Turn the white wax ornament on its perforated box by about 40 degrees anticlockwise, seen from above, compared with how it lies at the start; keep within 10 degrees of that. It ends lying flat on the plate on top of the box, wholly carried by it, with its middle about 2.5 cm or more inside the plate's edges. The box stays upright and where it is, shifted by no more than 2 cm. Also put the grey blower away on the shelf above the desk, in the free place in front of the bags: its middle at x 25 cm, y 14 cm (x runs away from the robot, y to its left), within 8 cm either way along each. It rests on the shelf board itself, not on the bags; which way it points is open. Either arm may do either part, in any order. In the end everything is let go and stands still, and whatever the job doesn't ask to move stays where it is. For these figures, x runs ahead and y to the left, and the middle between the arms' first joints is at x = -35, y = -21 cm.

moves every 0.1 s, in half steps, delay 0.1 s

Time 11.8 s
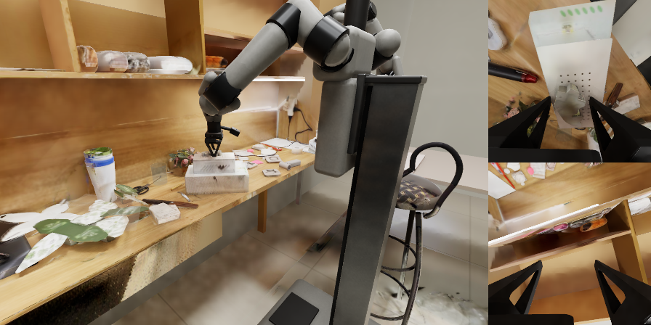C519 R562456533431538561428472436089e650501507 L469576499500600499499499400062e485507411

L498500499500500500490
L498500499500500500490
L500500500500500500490
L500500500500500500490
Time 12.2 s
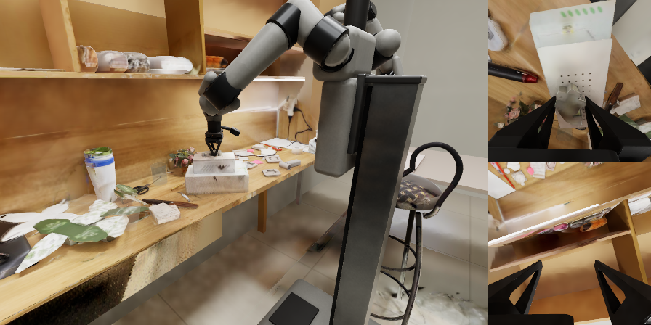C519 R562456533431538561428472436089e650501507 L469576499500600499499499400047e485506411

L500500500500500500495
L498500499500500500495
L500502500500500500495
L500500500500500500505
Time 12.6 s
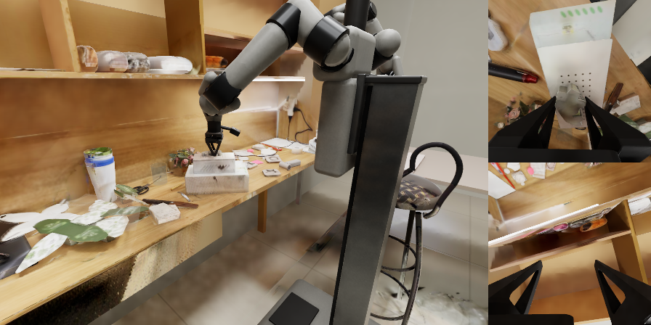C519 R562456533431538561428472436089e650501507 L469576499500600499499499400047e485506411

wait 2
L500494500
L500486500
L500484500500486500500
L500486500500472500500e493480496
L502492497500466500500e495478497
L500494496500468500500
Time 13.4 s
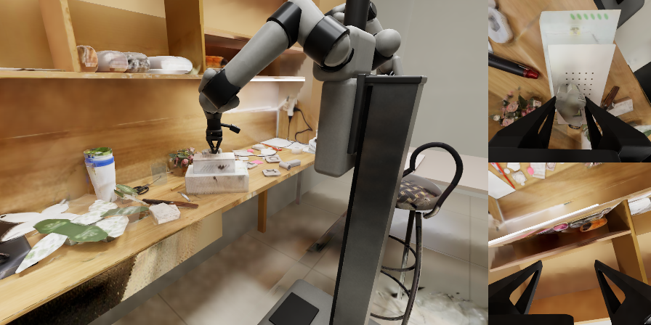C519 R562456533431538561428472436089e650501507 L469574500501600500512500401047e485505411

L498494499500468500500
L501496498500468500500
L506500497500468500500
L509506496498468499500e498490508
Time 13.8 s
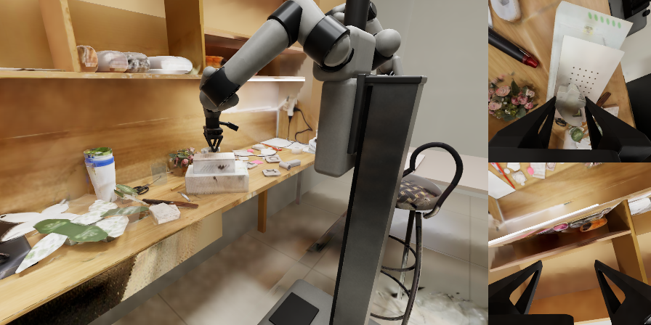C519 R562456533431538561428472436089e650501507 L467572500499600501535501406047e484504411

L508512495498468499500e500488512
L502506501500468500500
L496498507502468501500
L505504503500468500500
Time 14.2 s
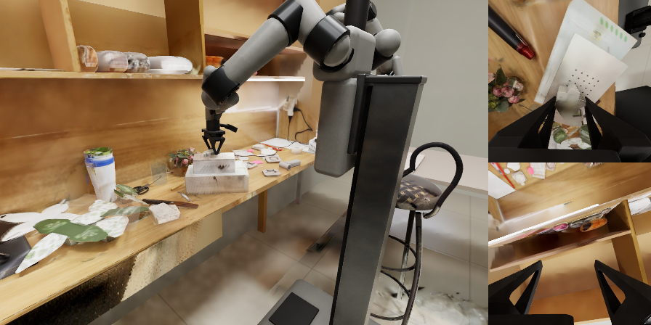C519 R562456533431538561428472436089e650501507 L468574498500600499556499417047e485503412

L506510501500482500500
L506514501
L505514499e500492504
L504508500e498490503
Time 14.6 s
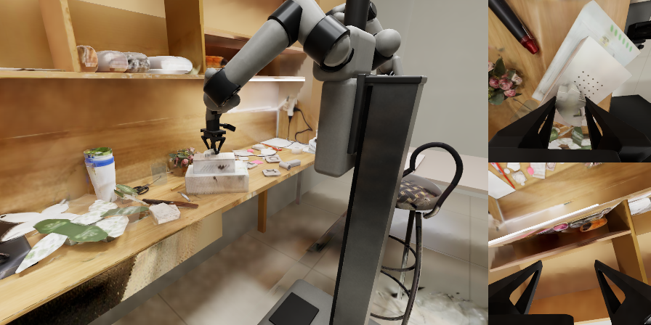C519 R562456533431538561428472436089e650501507 L467575499500600500565500424047e485504414

hold
hold
hold
hold
L502500501500500500528
